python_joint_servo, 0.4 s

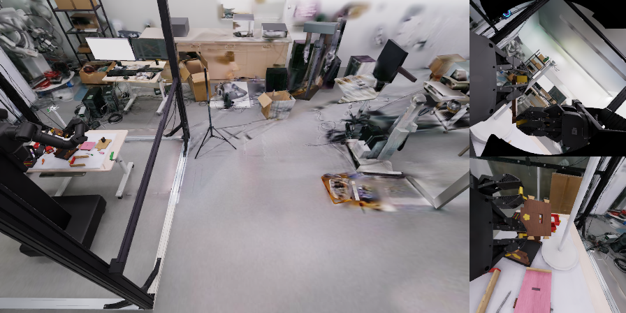R joints -22 -35 18 -91 -118 71 -37, 417 -87 193, 15 69 -70, 8 -72 -69, 18. L joints 6 17 -56 -109 -35 30 49, 402 0 281, 98 -5 17, 8 -72 -69, 35. Camera -1253 -1711 1713, 67 -1 -74, -2 -100 0
right.servo_j([-0.378, -0.609, 0.314, -1.582, -2.055, 1.237, -0.641])
right.gripper.move(0.018)
left.servo_j([0.110, 0.299, -0.981, -1.908, -0.611, 0.517, 0.861])
left.gripper.move(0.035)

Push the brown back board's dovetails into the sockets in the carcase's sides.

right.servo_j([-0.378, -0.610, 0.314, -1.582, -2.057, 1.237, -0.642])
right.gripper.move(0.000)
left.servo_j([0.102, 0.297, -0.980, -1.908, -0.606, 0.526, 0.849])
left.gripper.move(0.000)
